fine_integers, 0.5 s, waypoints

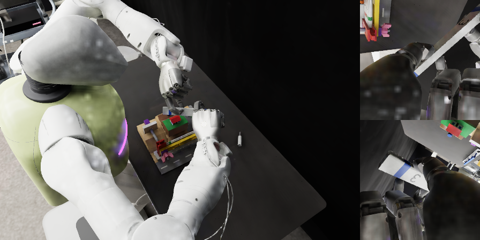R 419 -152 319, 54 63 -56, -30 -48 -82, 28, tips -42 -74 200, -38 -109 198, -20 -74 103, 1 -77 96, 20 -84 87. L 365 -99 315, 23 -60 -76, -50 -74 44, 8, tips -40 84 194, -39 100 194, -20 74 102, 0 76 96, 18 82 86. Camera 68 -598 1023, 30 52 -80, 86 -50 0
41871,-15213,31934,-20975,6725,-4542,2835,-4197,-7388,19978,-3825,-10905,19819,-1973,-7427,10294,90,-7708,9629,2016,-8400,8662,36486,-9948,31480,24445,-5781,5137,838,-4041,8416,19392,-3912,10035,19398,-1963,7379,10167,18,7577,9629,1764,8186,8623

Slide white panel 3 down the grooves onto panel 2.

42055,-15518,31968,-20976,6721,-4541,4428,-4465,-6747,20183,-4065,-11578,20022,-1975,-7429,10291,89,-7709,9629,2016,-8400,8661,36486,-9948,31480,24442,-5779,5141,0,-4041,8416,19393,-3912,10035,19397,-1961,7375,10171,18,7578,9629,1761,8190,8620
